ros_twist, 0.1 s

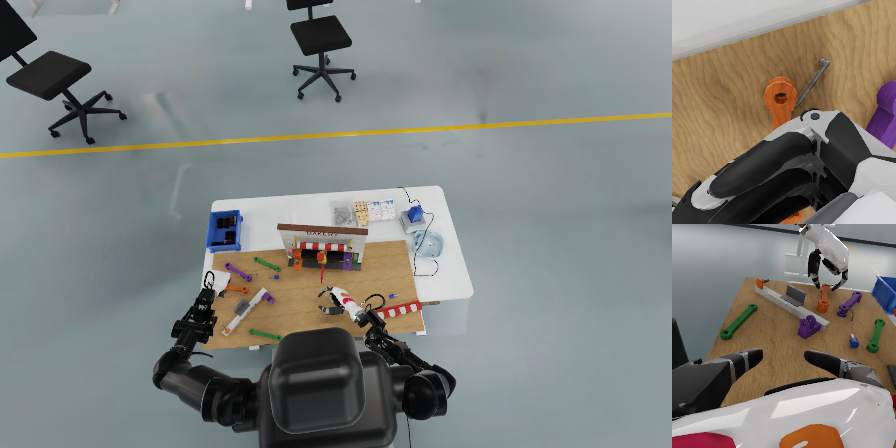R 317 32 151, -5 95 -29, 99 8 12, 33, tips -25 117 189, -27 170 196, -32 130 140, -50 131 137, -69 135 136. L 415 432 44, 2 0 -100, 98 -20 2, 33, tips 25 120 190, 26 173 195, 33 132 138, 50 134 137, 68 137 134. Camera 8 -25 1314, 49 -1 -87, -2 -100 0

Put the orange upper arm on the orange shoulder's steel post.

right_twist: {linear: {x: 0.000, y: 0.000, z: 0.000}, angular: {x: 0.00, y: 0.00, z: 0.00}}
right_gripper: {position: 0.032}
right_thumb: {thumb_x: 0.000, thumb_y: 0.000, thumb_z: 0.000}
right_index: {index_x: 0.000, index_y: 0.000, index_z: 0.000}
right_middle: {middle_x: 0.000, middle_y: 0.000, middle_z: 0.000}
right_ring: {ring_x: 0.000, ring_y: 0.000, ring_z: 0.000}
right_little: {little_x: 0.000, little_y: 0.000, little_z: 0.000}
left_twist: {linear: {x: 0.003, y: 0.000, z: -0.045}, angular: {x: 0.00, y: 0.00, z: 0.00}}
left_gripper: {position: 0.032}
left_thumb: {thumb_x: 0.000, thumb_y: 0.000, thumb_z: 0.000}
left_index: {index_x: 0.000, index_y: 0.000, index_z: 0.000}
left_middle: {middle_x: 0.000, middle_y: 0.000, middle_z: 0.000}
left_ring: {ring_x: 0.000, ring_y: 0.000, ring_z: 0.000}
left_little: {little_x: 0.000, little_y: 0.000, little_z: 0.000}
